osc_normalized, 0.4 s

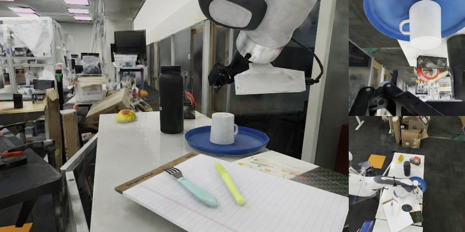R 595 -344 163, 49 61 -62, -79 61 -2, 88. Camera 34 -698 238, 68 70 -22, 72 -70 0

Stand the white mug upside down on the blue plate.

[-0.003, 0.002, 0.000, 0.003, 0.010, 0.001, -1.00]
